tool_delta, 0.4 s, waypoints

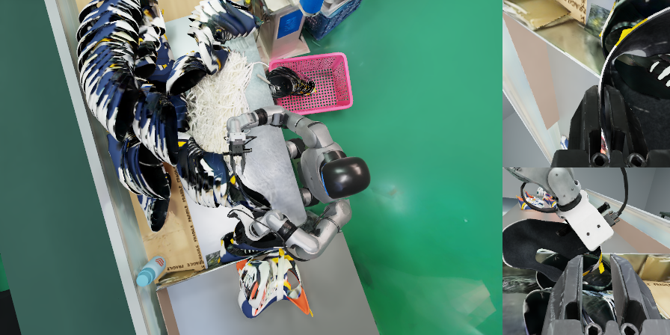R -48 1052 25, 10 -17 -98, -99 -13 -8, 21. L -52 1126 -231, -50 73 -46, 68 66 31, 5. Camera 1322, 0 100 4, 100 0 0

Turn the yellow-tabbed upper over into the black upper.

R500501499499500500501 L496497502501498499495
